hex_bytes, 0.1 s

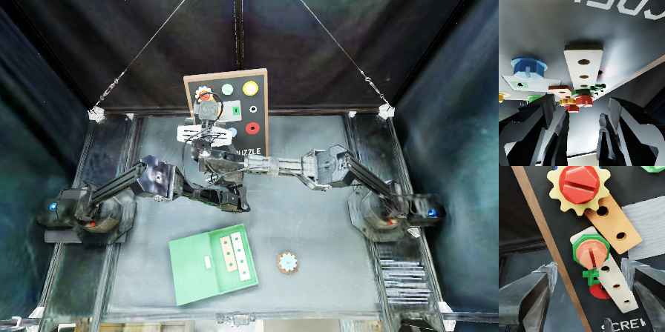R -136 724 515, -13 44 89, 98 22 3, 59. L -102 810 487, -31 -40 86, -95 22 -24, 49. Camera 962, 0 90 44, 100 0 0

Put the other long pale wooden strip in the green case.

8008008008008008000028047FF7FD800800800258
